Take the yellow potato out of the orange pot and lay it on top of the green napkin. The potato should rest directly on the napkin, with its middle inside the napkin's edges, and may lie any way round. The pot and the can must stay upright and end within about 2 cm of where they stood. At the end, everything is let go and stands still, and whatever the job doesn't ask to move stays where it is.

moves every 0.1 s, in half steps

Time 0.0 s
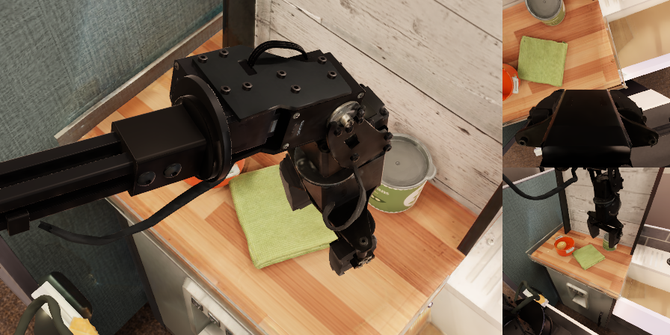C559 R515613307511599503453502588050

R483510523501498504480
R468518550504496507480
R464522558504494507489
R458526559503494510500
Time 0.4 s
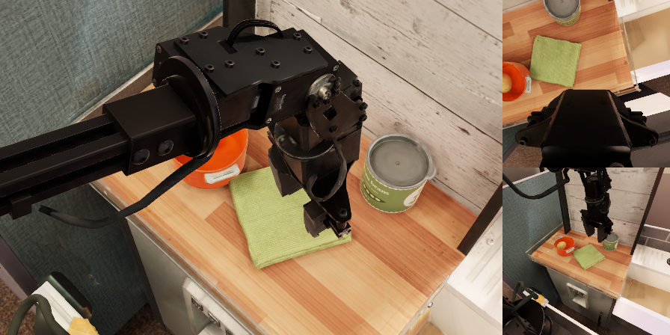C559 R511615314510599506451500587031

R457528562501494510500
R455526564503492510500
R457526563505492509500
R460524565504494507500
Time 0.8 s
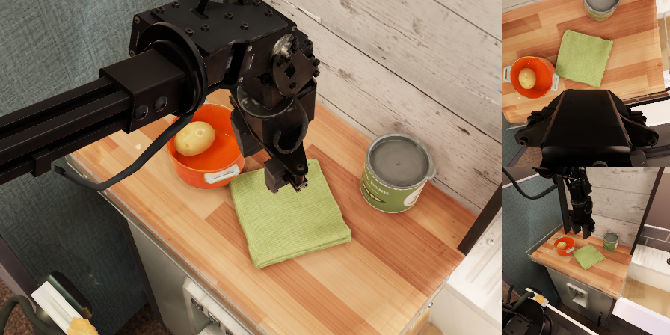C559 R503620326505600508446496584030

R460524567504494507500
R460528565504494507500
R459530563503496510500
R459532561503494510500
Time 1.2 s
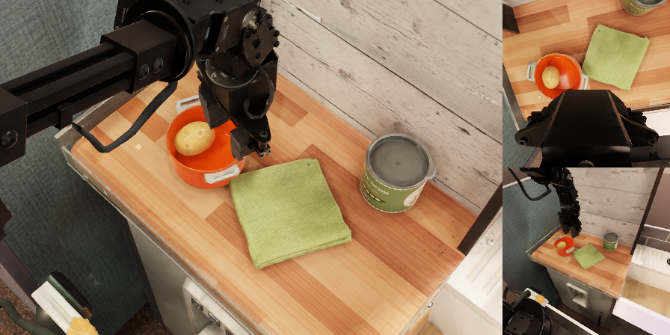C559 R496626338499599510443491582030

R462536558504494507500
R468536548502496508500
R471532539502498508500
R477526531502498506500
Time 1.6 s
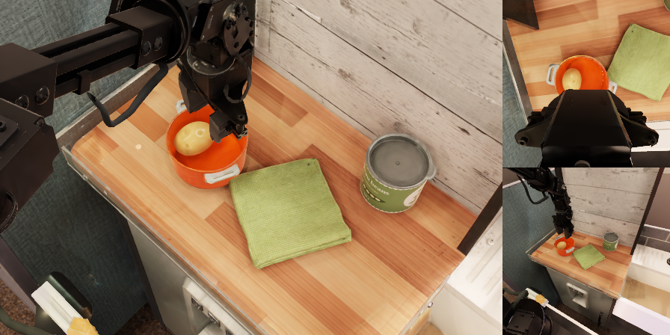C559 R490633346495599512440488579030

R483524521500498506500
R487522514500498506500
R490520509
R490516509501500504500
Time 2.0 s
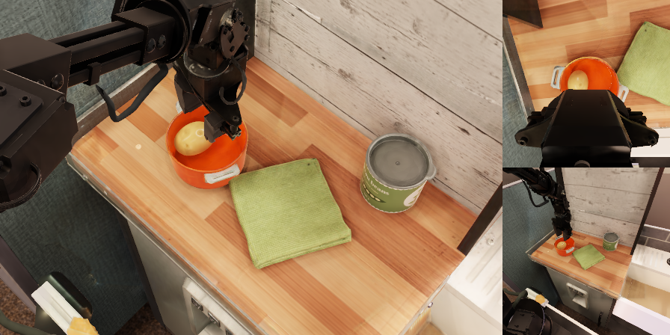C559 R489636348493599513440486579030

R489516507500498506500
R489518505500498506500
R491518505
R491514506499498504500
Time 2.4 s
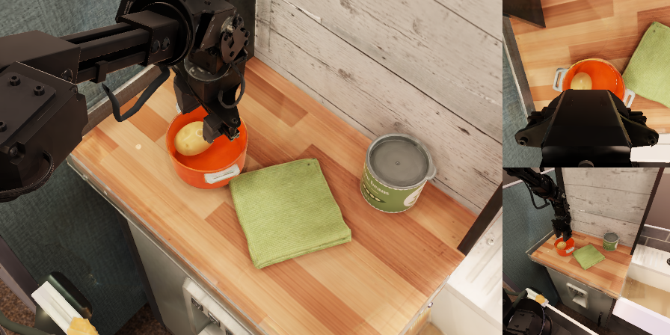C559 R488639350492599514439484578030

R493510504
R494506502
R494502502
R495502504
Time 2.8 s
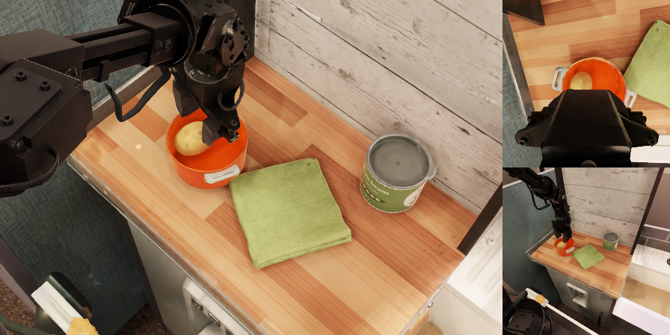C559 R488639350491599513439484577030

R495502504
R496502501
hold
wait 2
R504512499
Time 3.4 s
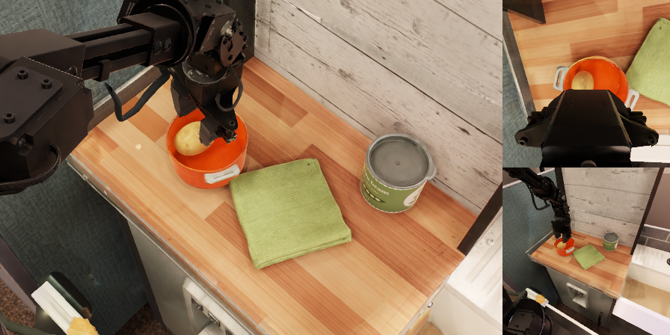C559 R487640350490599513439483577030

R509526495
R502532499
R495532504
R493522506500500500500
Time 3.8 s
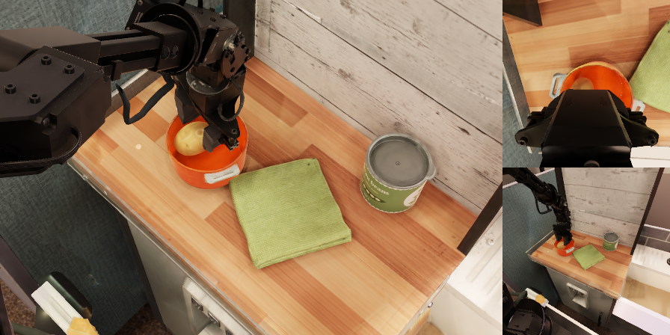C559 R488645351490599514439483577030

R495508514504502499500
R499508504502502499500
R502516491498500501500
R506512490
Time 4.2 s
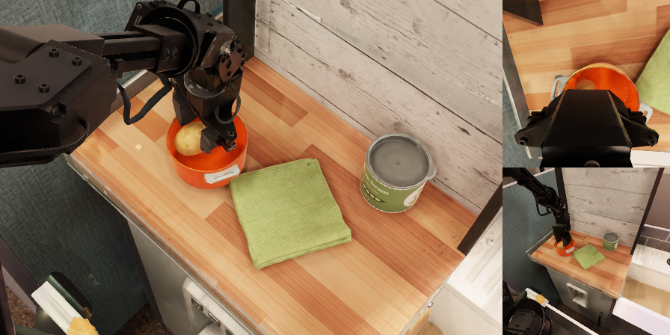C559 R487647352490598514438482577030

R506508492
R512498491
R515494486501502498500
R514494484
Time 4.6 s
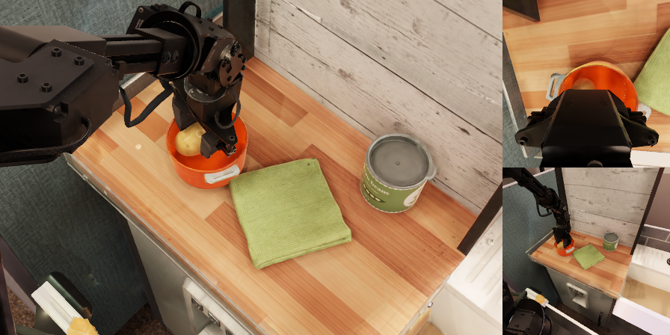C559 R487648351490599514437483576030

R516496481
R512498484
R507490494496500495500
R502478501491498490500
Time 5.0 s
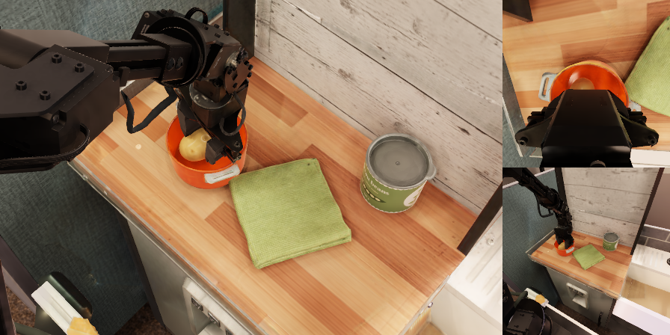C559 R489647348490599512438485577030

R502480501494498493500
R504488501
R505490503
R505490503
R504492501
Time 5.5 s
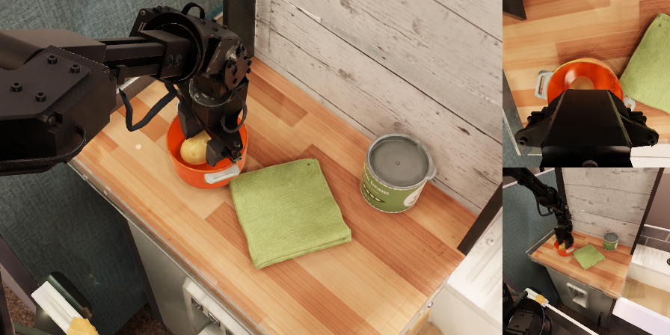C559 R489647348491599510439487578030

R504492501
R504494501
R502496501
hold
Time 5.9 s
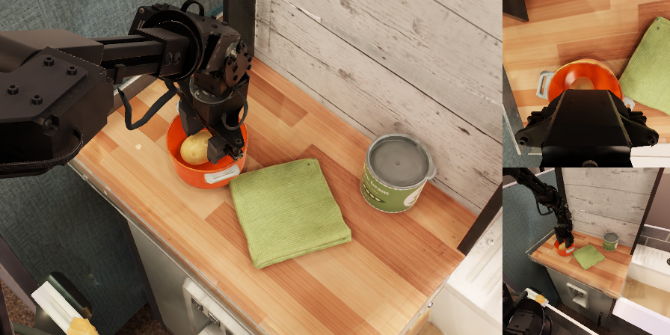C559 R489646348492599510438487577030

hold
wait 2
R498504501493508496512
R494508502486516494512
R489506507485514492507
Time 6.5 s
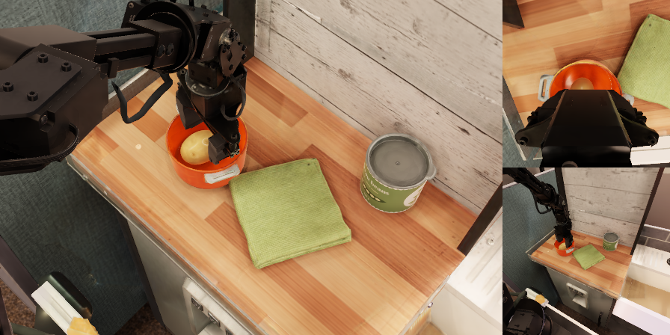C559 R489645349497600506444493583041

R489504505487514491500
R492518500491508496500
R494528493
R496532495
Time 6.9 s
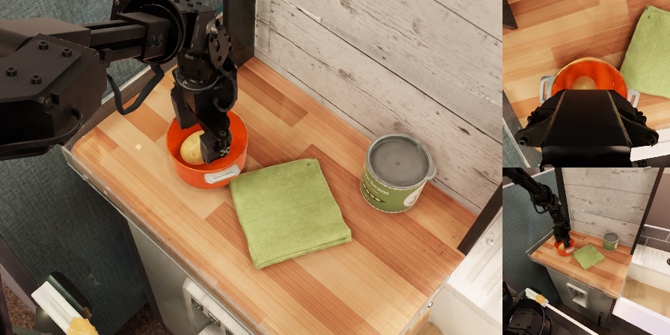C559 R488646349500600501449499586042

R497530497
R499526496
R500524494
R504522491
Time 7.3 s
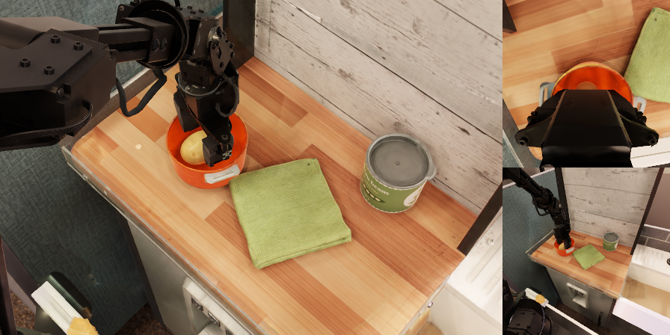C559 R488649350500600502449498586042

R504524491
R505524488
R503520489
R502512491
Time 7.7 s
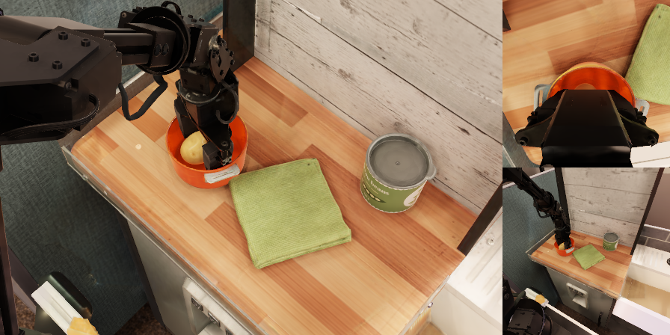C559 R488651350500600502449498586042

R500510494
R498510494
R498510494
R500510494
R498508494
R499504496
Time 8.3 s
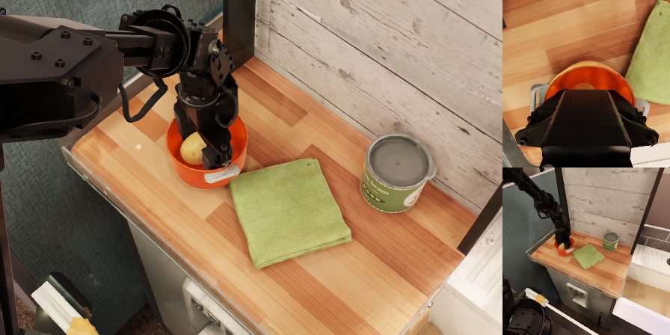C559 R488652349500600501449499586042

hold
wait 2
R500502500500500500492
R500502500500500500492
R500500500500500500484
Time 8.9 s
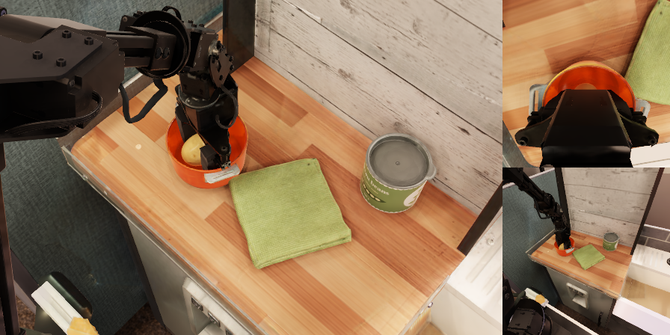C559 R488653349500600501449499586033

R500500500500500500484
R500500500500500500484
R500500500500500500492
R500500500500500500492
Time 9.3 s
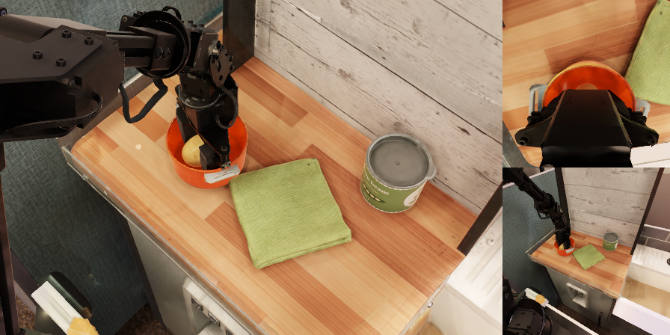C559 R488653349500600501449499586032

R500500500500500500492
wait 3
R501464504
R504430507503500497490
R518408499
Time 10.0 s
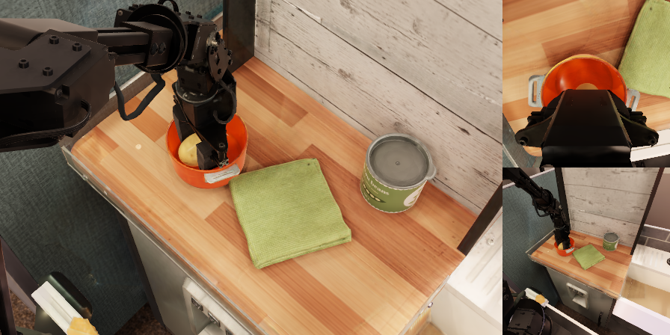C559 R487650347499600498448501586032

R530396490506500498490
R548430472
R558466461
R558484453500504500490
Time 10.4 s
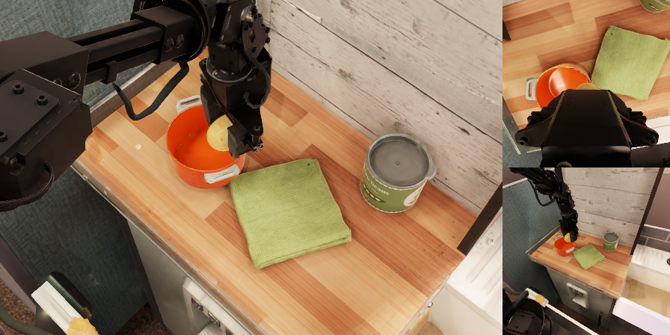C559 R496636344500600501447499585032

R538488471
R535504470
R546516463
R555522460
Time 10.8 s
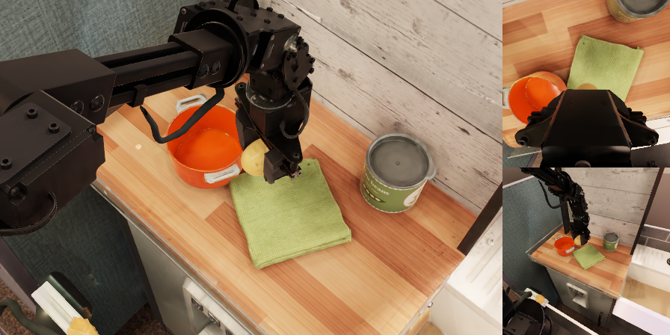C559 R506637336500600501448499585032

R539514475
R519526485
R512534491
R511536489
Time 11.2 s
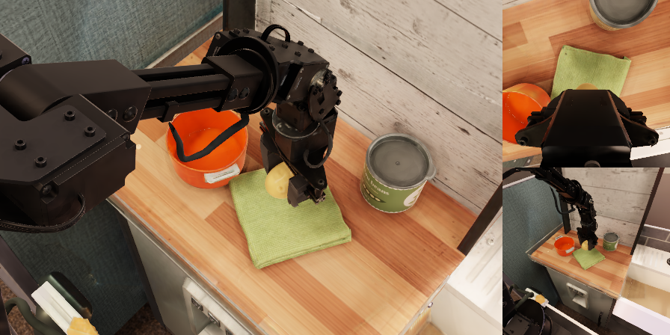C559 R510641333501600501449499586032

R509530489
R506520492
R503516495
R502516499
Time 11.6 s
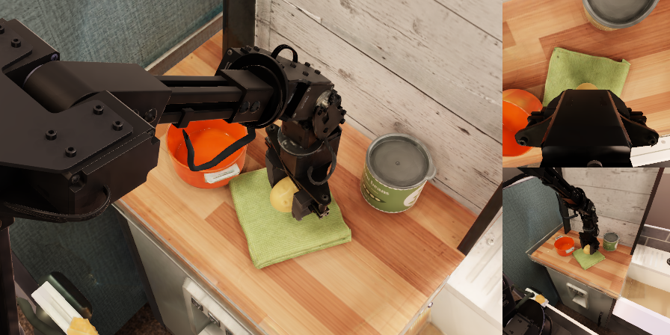C559 R511647332501600501449499586032

R501516498
R501514498
R502514499
R502516499
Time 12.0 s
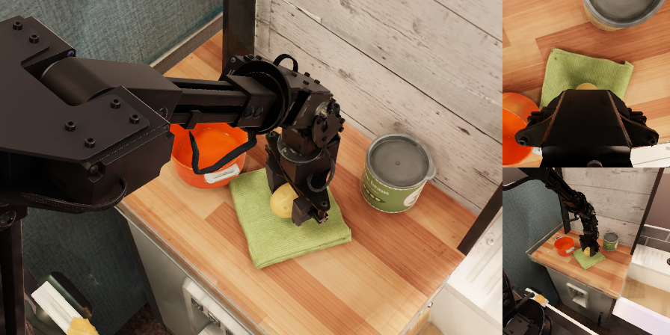C559 R511649332501600501449499586032

R501510498
hold
hold
hold
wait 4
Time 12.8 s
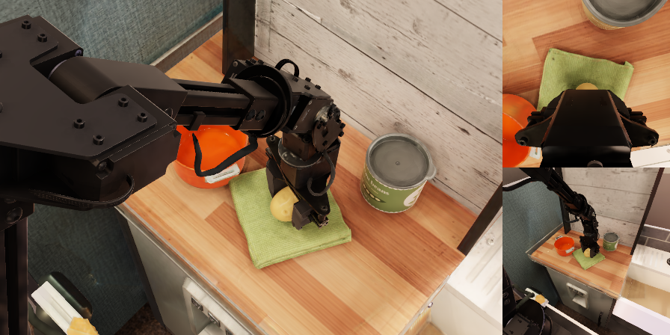C559 R511651332501600501449500586032

R500498500500498500519
R500500500500498500519
R500500500500500500512
hold
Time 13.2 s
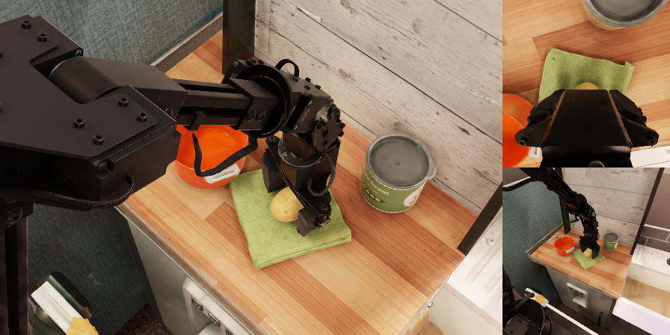C559 R511651332501600501448500586049

hold
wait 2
R503458503
R506416507502500499500
R506396507
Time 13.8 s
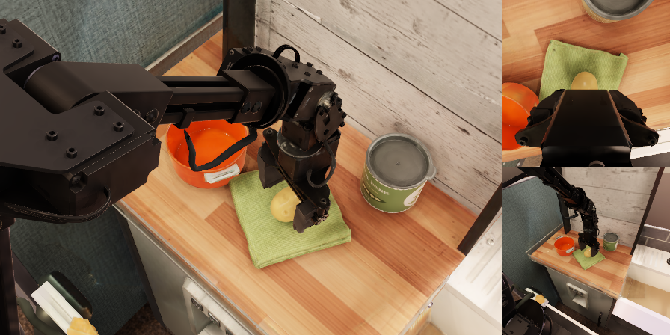C559 R510643331498600498448501586049

R508388508507502494500
R505430505505502496500
R504472505
R501492504
